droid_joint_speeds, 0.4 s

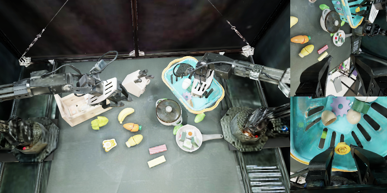R joints -39 -11 35 0 75 -7, 145 -281 116, -10 -13 -99, 85 -52 -1, 30. L joints 12 -15 21 -11 40 -74, 54 43 266, 1 -70 -71, 2 -71 70, 37. Camera -252 -10 973, 42 -2 -91, -5 -100 0

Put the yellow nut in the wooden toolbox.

[0.11, -0.42, -0.32, 0.34, 0.06, -0.39, 0.67, 0.00, 0.00, 0.00, 0.00, 0.00, 0.00, 0.37]
